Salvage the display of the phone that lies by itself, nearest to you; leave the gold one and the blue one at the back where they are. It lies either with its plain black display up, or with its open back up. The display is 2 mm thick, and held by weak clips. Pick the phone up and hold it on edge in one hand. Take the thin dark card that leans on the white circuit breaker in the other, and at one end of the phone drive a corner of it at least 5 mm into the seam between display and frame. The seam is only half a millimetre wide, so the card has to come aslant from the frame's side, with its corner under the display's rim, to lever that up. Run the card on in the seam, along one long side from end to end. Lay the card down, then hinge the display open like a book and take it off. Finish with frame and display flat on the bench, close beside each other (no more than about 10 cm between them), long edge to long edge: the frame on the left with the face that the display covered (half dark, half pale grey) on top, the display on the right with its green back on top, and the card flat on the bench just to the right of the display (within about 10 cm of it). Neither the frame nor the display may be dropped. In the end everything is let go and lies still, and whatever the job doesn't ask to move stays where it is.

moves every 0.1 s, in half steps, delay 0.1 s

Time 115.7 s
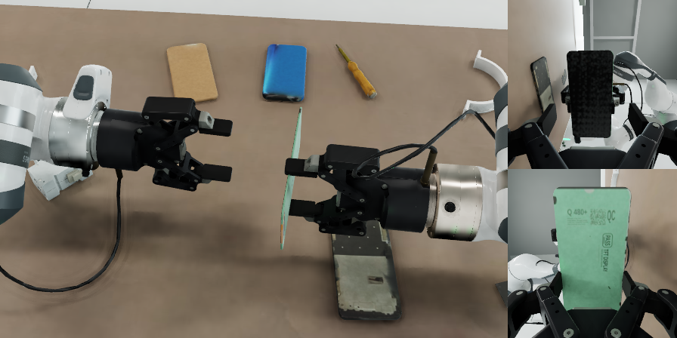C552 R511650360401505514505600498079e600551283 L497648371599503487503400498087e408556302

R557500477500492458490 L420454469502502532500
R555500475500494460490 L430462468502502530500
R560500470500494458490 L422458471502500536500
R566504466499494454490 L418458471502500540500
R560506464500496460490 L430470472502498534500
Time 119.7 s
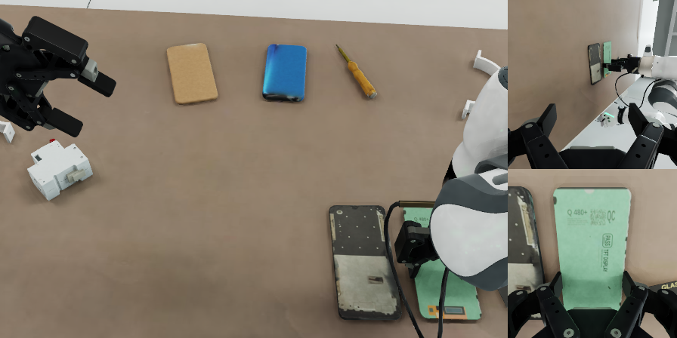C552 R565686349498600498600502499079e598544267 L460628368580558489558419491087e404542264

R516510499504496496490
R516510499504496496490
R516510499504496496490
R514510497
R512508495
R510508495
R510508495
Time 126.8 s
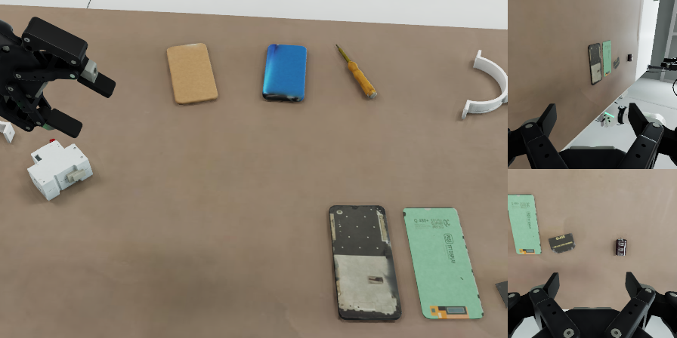C552 R616631342500600500600500501088e595543226 L460628368580559489558419492087e404542264

done
